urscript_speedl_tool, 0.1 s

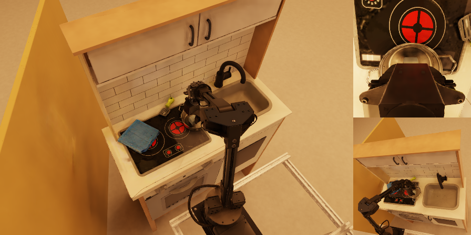R 60 740 506, -1 100 3, -57 -3 82, 40. Camera 844, 0 83 56, 100 0 0

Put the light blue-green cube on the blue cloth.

speedl(in_tool([-0.001, 0.001, 0.025, 0.00, 0.00, 0.00]), a=5)
rq_move(80)
